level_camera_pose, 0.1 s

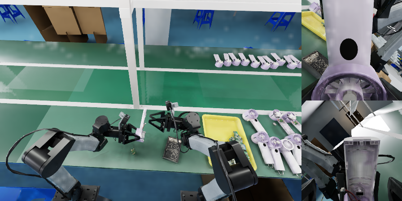R 10 585 357, -99 -10 13, 4 64 76, 80. L -58 665 312, 99 2 -11, -7 -65 -76, 63. Camera 832, 1 78 63, 100 -1 0
R503646339401490513504564576080 L486666328599502489493435424063

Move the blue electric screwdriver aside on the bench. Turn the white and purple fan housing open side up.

R499649343402490518508564577080 L486666328599502489493435424032
